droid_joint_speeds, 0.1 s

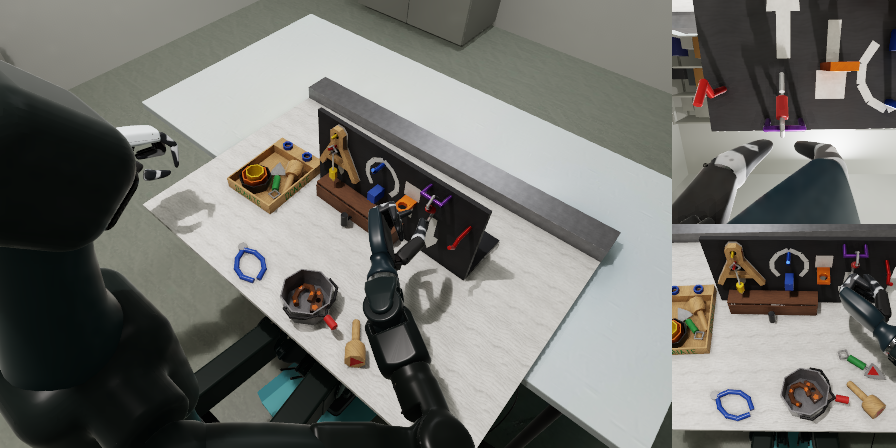R joints -57 -47 63 -9 -128 -4 14, 577 -133 234, 100 -1 -3, 1 100 1, 20, tips -7 72 199, 0 111 196, -12 80 139, -35 88 135, -57 99 133. L joints 10 70 22 -28 -7 1 -28, 339 350 217, 16 -68 -72, 99 7 15, 15, tips -15 90 186, -7 159 172, 5 111 123, 28 117 119, 51 127 115. Camera 28 -422 942, 47 43 -77, 67 -74 0

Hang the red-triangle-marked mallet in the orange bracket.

[0.19, -0.22, -0.19, -0.30, 0.35, 0.10, 0.08, 0.73, 0.000, 0.000, 0.000, 0.000, 0.000, 0.000, 0.000, 0.000, 0.000, 0.000, 0.000, 0.000, 0.000, 0.000, 0.000, -0.36, -0.32, -0.53, -0.05, 0.13, -0.12, 0.14, 0.72, -0.002, -0.015, -0.004, 0.000, 0.010, 0.002, 0.000, 0.000, 0.000, 0.000, 0.000, 0.000, 0.000, 0.000, 0.000]
